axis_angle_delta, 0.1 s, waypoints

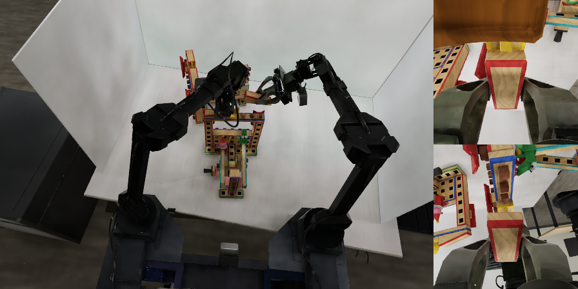R 391 -74 314, -14 77 -63, -98 -4 17, 31. L 372 61 239, -2 28 -96, -100 -4 1, 31. Camera -197 31 996, 50 3 -87, 7 -100 1

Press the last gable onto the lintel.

right position: 0.2 0.6 -1.0; rotation: 0.87 0.44 -0.21 5.2; gripper: 0.0
left position: -0.2 0.0 -0.8; rotation: 0.17 0.63 -0.76 0.4; gripper: 0.0
